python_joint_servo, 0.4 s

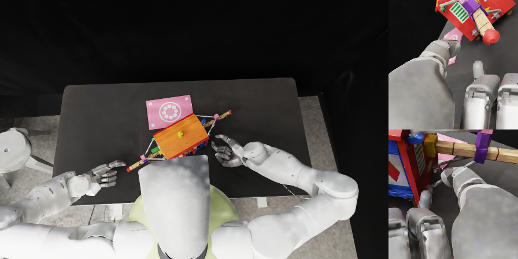R joints 71 -64 -19 103 72 -14 -18, 404 -138 87, 69 73 -4, 49 -43 75, 26, tips -41 -75 199, -37 -107 197, -20 -74 103, 1 -77 96, 20 -84 87. L joints 123 -81 -84 104 19 19 -5, 306 263 95, 30 -95 1, 1 0 -100, 29, tips -46 73 199, -43 111 199, -20 74 102, 0 76 96, 18 82 86. Camera 58 -20 1217, 33 -2 -94, -3 -100 1
right.servo_j([1.240, -1.114, -0.335, 1.802, 1.258, -0.237, -0.310])
right.gripper.move(0.026)
right.move_thumb(-0.041, -0.075, 0.199)
right.move_index(-0.037, -0.107, 0.197)
right.move_middle(-0.020, -0.074, 0.103)
right.move_ring(0.001, -0.077, 0.096)
right.move_little(0.020, -0.084, 0.087)
left.servo_j([2.143, -1.422, -1.461, 1.822, 0.336, 0.331, -0.094])
left.gripper.move(0.029)
left.move_thumb(-0.046, 0.073, 0.199)
left.move_index(-0.043, 0.111, 0.199)
left.move_middle(-0.020, 0.074, 0.102)
left.move_ring(0.000, 0.076, 0.096)
left.move_little(0.018, 0.082, 0.086)

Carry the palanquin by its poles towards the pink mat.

right.servo_j([1.263, -1.111, -0.341, 1.759, 1.159, -0.214, -0.314])
right.gripper.move(0.028)
left.gripper.move(0.032)
left.move_thumb(-0.046, 0.074, 0.199)
left.move_index(-0.043, 0.110, 0.199)
